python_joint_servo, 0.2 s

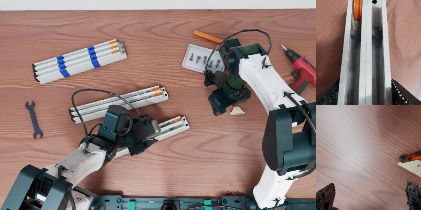R joints 12 112 85 -74 -7 -22, 306 -173 84, -22 7 -97, 51 -84 -18, 71. L joints -24 81 22 5 32 35, 229 65 41, 26 -66 -70, -93 -37 0, 42. Camera 21 10 900, 34 4 -94, 1 -100 -4
right.servo_j([0.212, 1.952, 1.480, -1.300, -0.115, -0.378])
right.gripper.move(0.071)
left.servo_j([-0.410, 1.416, 0.387, 0.080, 0.554, 0.615])
left.gripper.move(0.042)

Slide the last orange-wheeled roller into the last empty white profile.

right.servo_j([0.153, 2.031, 1.576, -1.370, -0.061, -0.194])
right.gripper.move(0.072)
left.gripper.move(0.000)
